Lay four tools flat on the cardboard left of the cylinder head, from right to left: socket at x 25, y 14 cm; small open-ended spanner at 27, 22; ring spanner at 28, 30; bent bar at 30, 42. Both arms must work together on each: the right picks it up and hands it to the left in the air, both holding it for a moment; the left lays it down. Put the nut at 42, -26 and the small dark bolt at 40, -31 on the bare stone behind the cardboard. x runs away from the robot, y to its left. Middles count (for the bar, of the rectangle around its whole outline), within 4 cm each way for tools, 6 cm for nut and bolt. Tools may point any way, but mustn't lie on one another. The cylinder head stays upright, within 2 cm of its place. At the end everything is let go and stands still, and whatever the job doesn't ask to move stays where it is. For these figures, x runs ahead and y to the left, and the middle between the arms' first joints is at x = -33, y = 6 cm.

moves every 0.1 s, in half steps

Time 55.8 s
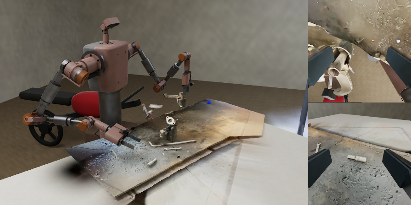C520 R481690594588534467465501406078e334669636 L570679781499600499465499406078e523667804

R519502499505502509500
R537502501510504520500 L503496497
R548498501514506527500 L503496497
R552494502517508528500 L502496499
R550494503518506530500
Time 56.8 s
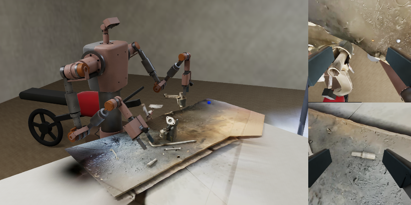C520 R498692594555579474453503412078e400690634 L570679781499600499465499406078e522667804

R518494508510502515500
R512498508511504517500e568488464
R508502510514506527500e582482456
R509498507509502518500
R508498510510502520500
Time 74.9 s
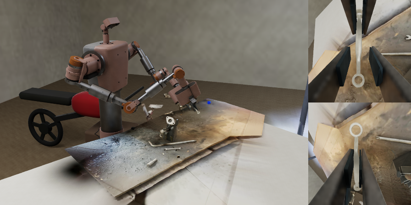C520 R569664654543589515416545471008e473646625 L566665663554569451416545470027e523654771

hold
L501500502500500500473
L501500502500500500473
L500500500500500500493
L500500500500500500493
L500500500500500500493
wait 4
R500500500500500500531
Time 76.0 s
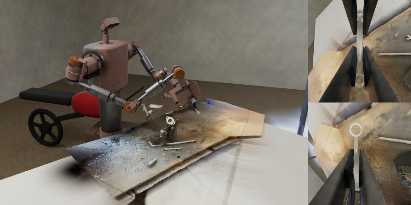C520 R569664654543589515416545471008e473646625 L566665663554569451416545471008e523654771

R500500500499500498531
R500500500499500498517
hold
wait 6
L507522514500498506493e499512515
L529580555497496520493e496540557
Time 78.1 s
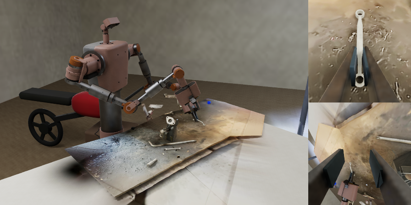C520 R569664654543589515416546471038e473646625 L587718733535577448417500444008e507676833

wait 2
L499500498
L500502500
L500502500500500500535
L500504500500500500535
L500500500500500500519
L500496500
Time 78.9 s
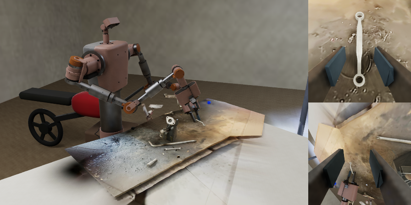C520 R569664654543589515416546471038e473646625 L587718733536577447417500445042e507676833

L500486500
L500476500
L500472500
L502470499
L502484499
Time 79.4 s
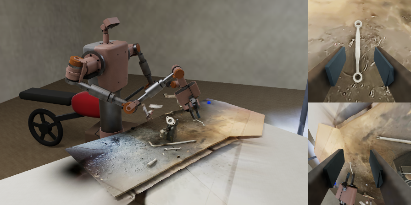C520 R569664654543589515416546471038e473646625 L586712732535577447417500445042e509675833

L500496500
hold
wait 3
R499502498501498502500e500498500
R499510496497494503500e502498499
R496520491493488505500e502498499
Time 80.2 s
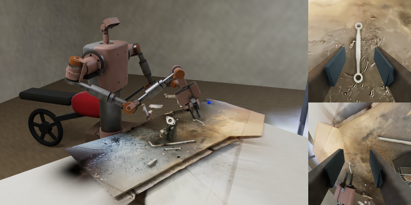C520 R569665654543589515416545469038e473646625 L586712732535577447417500445042e509675833

R494532485489482506500e501498497
R493540481486478509500e501496497
R491548476483474513500e504494499
R488554474484470515500e504494499
R483558472484466515500e504496499
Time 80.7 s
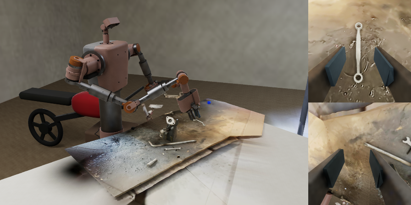C520 R566677648530595511425531442038e473645625 L586712732535577447417500445042e509675833

R478562470483464517500e501496497
R475564467484460519500e504494499
R472564466486458520500e504494499
R468562467489460521500e503494497
R464560467491460522500e503494497
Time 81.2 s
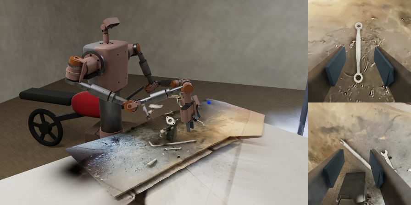C520 R559693640510599505450510414038e474644624 L586712732535577447417500445042e509675833

R462558467493460522500e503496497
R460554468495460521500e501496497
R459548471497462520500e501496497
R462542474498466518500e501496497
R464538477500470517500e501496497
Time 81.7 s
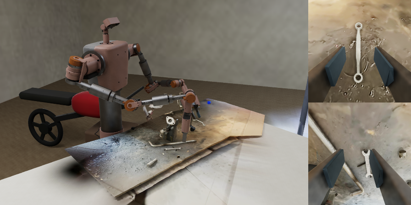C520 R549706632492600502484500401038e475643624 L586712732535577447417500445042e509675833

R467532480501474515500e501496497
R475524484500480513500e501496497
R481518488501486508500e502496499
R487510494500490506500e500500500
R495504498e502498499
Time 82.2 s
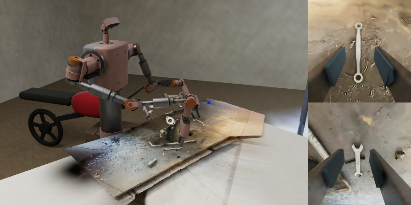C520 R544711629483599500498500400038e475642623 L586712732535577447417500445042e509675833

hold
hold
hold
hold
L497496480502502499500e506500483
L483486427507508495500e520500439
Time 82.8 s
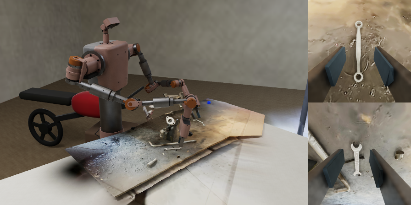C520 R544711628483598500499499400038e475642623 L586712730535578449416502445042e510674829

L466464359511518489500e533496383
L451428307516524479500e541482337
L439386281518526470500e540462310
L432350284518524461500e532440306
L429328306511520455500e521426323
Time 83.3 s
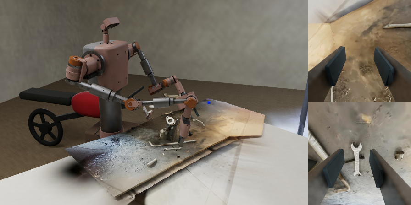C520 R544711628483598500499499400038e475642623 L575691686543577453411526463042e519668792

L434344352508516459500e508430362
L454394411505510473500e502452414
L480454463500504489500e499478464
L496490491
hold
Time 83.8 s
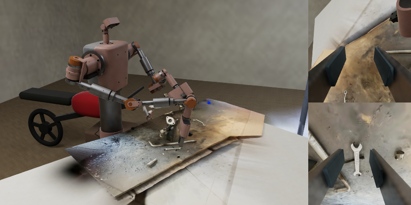C520 R544711628483598500499499400038e475642623 L565668665554569451416545471042e520658773

hold
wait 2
R501512502
R499522503
R499520503
R499518503
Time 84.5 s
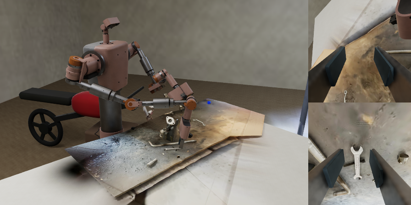C520 R544714629483598500498500400038e475642624 L565668665554569451416545471042e520658773

R500516500
R500514500
R498512501
R500512500
R500514500
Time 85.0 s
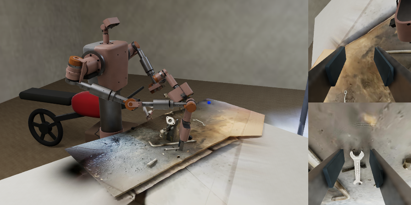C520 R544718629483598500499500400038e475642624 L565668665554569451416545471042e520658773

R500508500
R500504500500500500462
R500502500500500500462
R500500500500500500481
R500500500500500500481
R499500498500500500481
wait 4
R504476500502510495490
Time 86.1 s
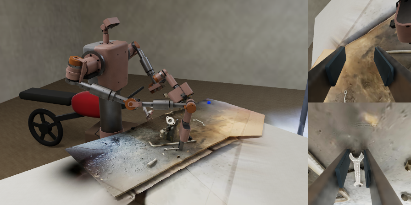C520 R544718629483599500497500400020e475642624 L565668665554569451416545471042e520658773

R507454502504518492490
R518444497505524492490
R529440498507530489490
R539444496508532486490
R546448498508532486490
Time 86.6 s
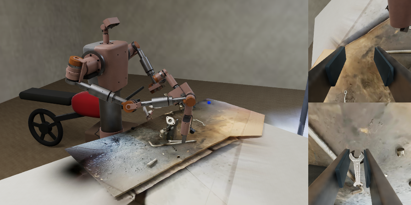C520 R550705629493599508472506404020e474642620 L565668665554569451416545471042e520658773

R549452501508532486490
R555452503508532486490
R553456510508532486490
R553456516508534486490
R548458527508532488490
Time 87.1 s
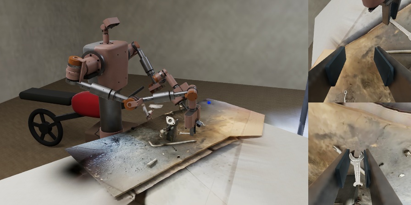C520 R564693631509598515445517419020e477637620 L565668665554569451416545471042e520658773

R543458535508530488490
R538456539508530486490
R536456540508532486490
R531456544510532486490
R526454548510530486490
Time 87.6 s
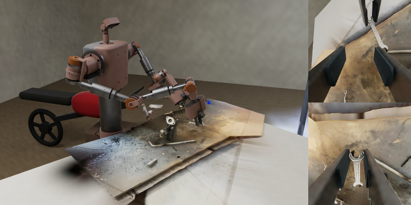C520 R574681641526595517425531441020e477638626 L565668665554569451416545471042e520658773

R509454548508530486490
R494452547508532488490
R479452540510530488490
R470448535510530486490
R469454526507522491490e484528502
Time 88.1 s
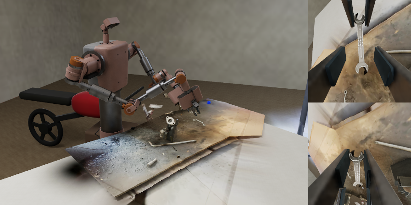C520 R571670650540590515416543466020e473647633 L565668665554569451416545471042e520658773

R471458524504512494490e491512488
R485476510
R497492503
hold
hold
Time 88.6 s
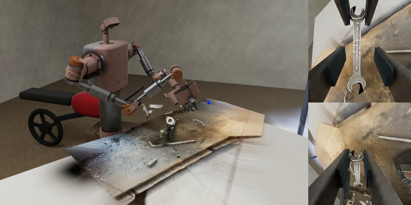C520 R568664654543589515416546471020e472648632 L565668665554569451416545471042e520658773

L500500500500500500460
L500500500500500500460
L500500500500500500478
L498500501500500500491
L498500501500500500491
L500500500500500500491
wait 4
R500500500500500500523
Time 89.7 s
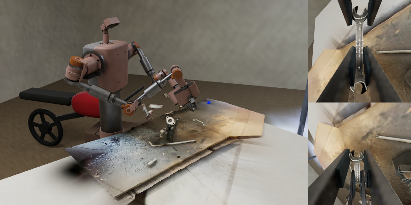C520 R567664654543589515416546471024e472648631 L566668665554568451416545470010e520658773

R499500498500500500523
R497500499500498500513
R498500501
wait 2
R499482475
R498462449
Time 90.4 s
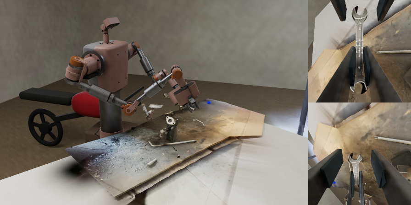C520 R567663651543589515416545470042e472648630 L566668665554568451416545470010e520658773

R498444426496502489500
R497432413492502478500
R497460448494500485500e490506457
R498490484e496502478
hold
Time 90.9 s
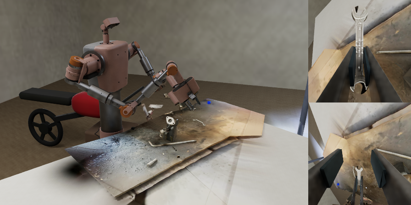C520 R567652638552585512421553469042e471647621 L566668665554568451416545470010e520659774

hold
hold
L511526517501498508491e499510513
L532594563504494526491e495534549
L554664621504486545491e488558592
L559698668501480555491e477568622
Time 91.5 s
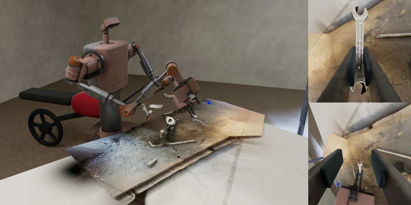C520 R567652638552585512421553469042e471647621 L571685677543578454410530467010e518665782

L551690688497478555491e469564633
L539652671493478545491e467550617
L524588615495482526491e478528577
L511536551498490511491e489510534
L502508510
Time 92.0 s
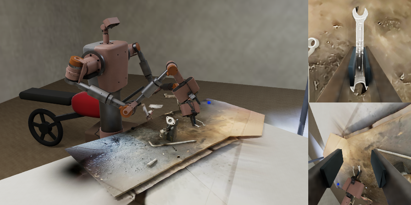C520 R567652638552585512421553469042e471647621 L579718712523587457412500453010e512675806

hold
hold
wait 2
L500502500
L500502500500500500540
L500502500500500500540
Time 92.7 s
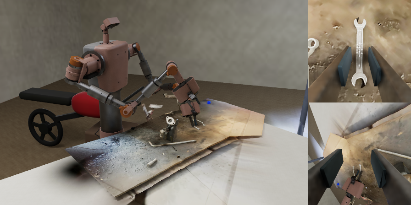C520 R567652638552585512421553469042e471647621 L579718712522587457412500453036e513675806

L500500500500500500526
L500496500
L500484500
L500476500
L502482499
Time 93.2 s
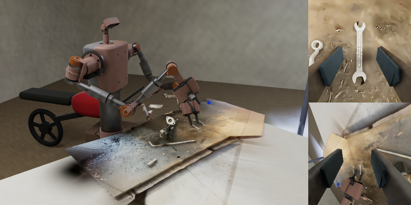C520 R567652638552585512421553469042e471647621 L579715711523587457411500453050e513675805

L500494500e509496507
Le507496508
hold
hold
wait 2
R491516486501506504500e493510494
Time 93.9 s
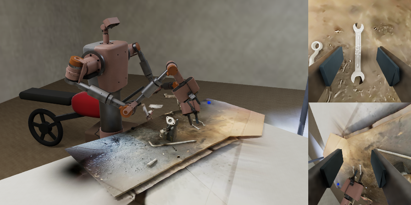C520 R567653638551585512420552470042e470649619 L578714711522587456411499454050e514674806

R463560446507522514500e473532474
R421616397515542529500e443560451
R375660361519560538500e415582432
R338674347516570543500e388588424
R308672346511572547500e373582424
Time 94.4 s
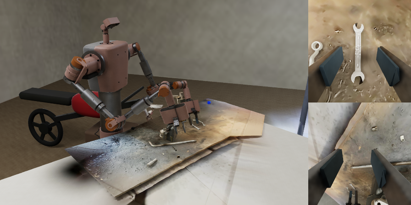C520 R538687608528596505406526520042e452664607 L578714711522587456411499454050e514674806

R292656356507570547500e366570428
R299624381503564542500e372554439
R335586412497550533500e395534454
R395548448497528520500e434518471
R458518479498510507500e472506489
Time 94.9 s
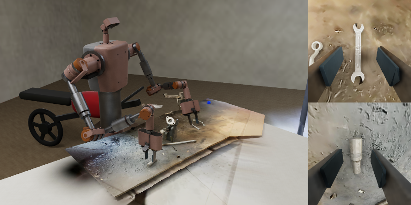C520 R499711585500600499419500559042e427675594 L578714711522587456411499453050e514674806

R492504495
hold
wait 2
L497486475502504495500e504494483
L485442416504512482500e517480442
L472384350506518464500e527458396
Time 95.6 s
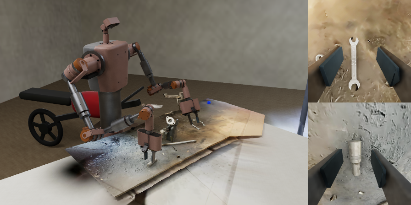C520 R498711585500600499420500560042e426675594 L577707701529586458410509458050e516671798

L454328308504522449500e531436360
L440300307502522442500e523422357
L435306338497518446500e516422377
L452368401497512463500e507446423
L476444458499506485500e501476468
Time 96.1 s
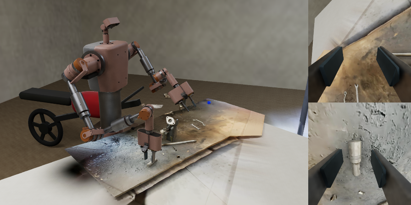C520 R498711585500600499420500560042e426675594 L565665663554568451416545470050e521656771

L495490493
hold
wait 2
R504512499500496500500
R508522499
R506520498501496502500
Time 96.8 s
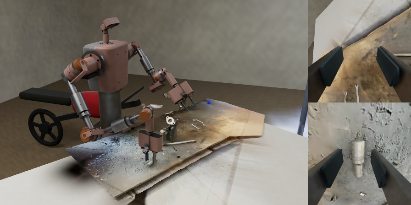C520 R499712584501600499419501559042e426675594 L565665662554568451416545470050e521655770

R502516499
R500514500
R500514500
R500514500
R498514501
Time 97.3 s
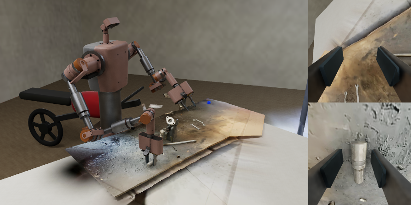C520 R499716584500600500419501558042e425675594 L565665662554568451416545470050e521655770

R498514501
R500508500
R500502500500500500460
R500500500500500500460
R500500500500500500478
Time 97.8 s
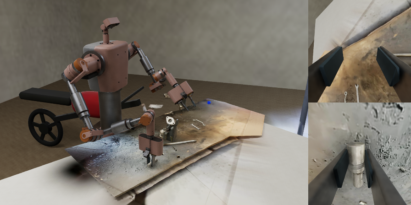C520 R499718584500600500419501558023e426675595 L565665662554568451416545470050e521655770

R498502501500500500478
R500502500500500500478
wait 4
R507474506500498500490
R515446511499494498490
R541426529499488496490
R559418544500482494490
R574420555499480492490
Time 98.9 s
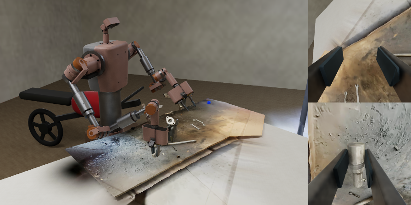C520 R506706590502600500414502551023e434672595 L565665662554568451416545470050e521655770

R577426559498480490490
R578432560500480489490
R576436559501482491490
R578434560499482492490
R580430560498480490490
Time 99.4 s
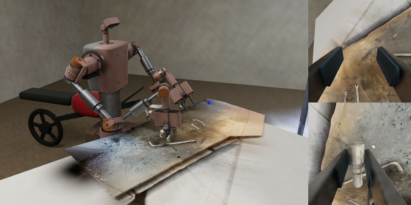C520 R528686606511599500407510534023e453661602 L565665662554568451416545470050e521655770

R575434557498480490490
R569440553500482489490
R556460547500482489490
R546476543498482490490
R541492540498482490490
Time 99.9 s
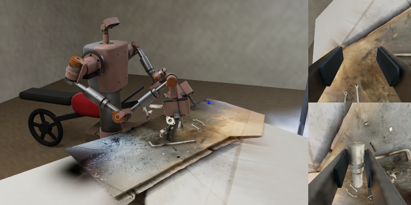C520 R543676619520598502403519518023e464653608 L565665662554568451416545470050e521655770

R541498540500482489490e509500531
R541502542500482489490e508502533
R541504542500482489490
R539504541498482490490
R541504540498482490490
